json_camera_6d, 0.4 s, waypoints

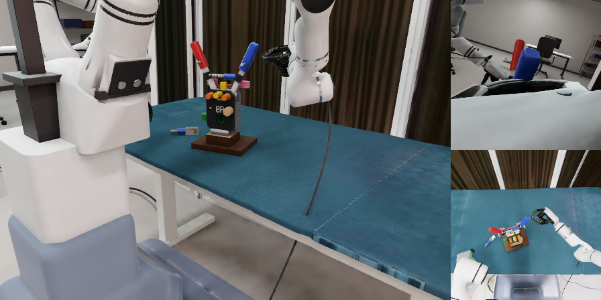R 102 -262 964, -87 -29 41, 50 -54 68, 0, tips -6 103 108, -25 106 143, -24 69 86, -40 74 73, -55 78 62. L -289 -89 1170, 16 93 32, 42 -36 83, 89, tips -10 74 140, 1 152 151, 10 72 83, 28 75 80, 45 79 71. Camera 377, 0 -94 -35
{"right": {"position": [0.102, -0.262, 0.964], "rotation": [-0.021, -0.787, -0.616, 0.500, -0.542, 0.675], "gripper": 0.000, "thumb": [-0.006, 0.103, 0.108], "index": [-0.025, 0.106, 0.143], "middle": [-0.024, 0.069, 0.086], "ring": [-0.040, 0.074, 0.073], "little": [-0.055, 0.078, 0.062]}, "left": {"position": [-0.289, -0.089, 1.170], "rotation": [-0.894, 0.000, 0.448, 0.418, -0.360, 0.834], "gripper": 0.089, "thumb": [-0.010, 0.074, 0.140], "index": [0.001, 0.152, 0.151], "middle": [0.010, 0.072, 0.083], "ring": [0.028, 0.075, 0.080], "little": [0.045, 0.079, 0.071]}}

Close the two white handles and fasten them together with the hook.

{"right": {"position": [0.102, -0.262, 0.964], "rotation": [-0.022, -0.787, -0.616, 0.502, -0.542, 0.675], "gripper": 0.000, "thumb": [-0.006, 0.103, 0.109], "index": [-0.025, 0.105, 0.143], "middle": [-0.024, 0.069, 0.086], "ring": [-0.040, 0.074, 0.073], "little": [-0.055, 0.078, 0.062]}, "left": {"position": [-0.312, -0.069, 1.161], "rotation": [-0.850, -0.186, 0.493, 0.527, -0.300, 0.795], "gripper": 0.104, "thumb": [-0.010, 0.070, 0.141], "index": [0.001, 0.156, 0.150], "middle": [0.010, 0.072, 0.083], "ring": [0.028, 0.075, 0.080], "little": [0.045, 0.079, 0.071]}}
